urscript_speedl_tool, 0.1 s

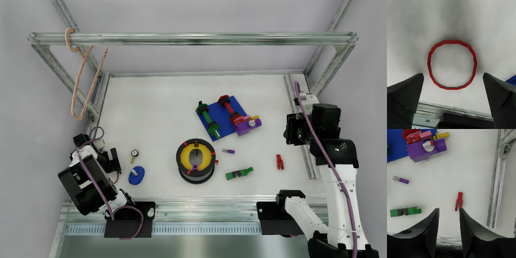R 315 698 390, -8 66 74, 99 0 10, 30. L -410 948 331, -7 98 18, 93 0 38, 85. Camera 969, -3 86 51, 100 4 0

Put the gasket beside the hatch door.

speedl(in_tool([0.000, 0.000, 0.000, 0.00, 0.00, 0.00]), a=5) # right
rq_move(170) # right
speedl(in_tool([-0.001, -0.001, -0.003, 0.00, 0.00, 0.00]), a=5) # left
rq_move(12) # left
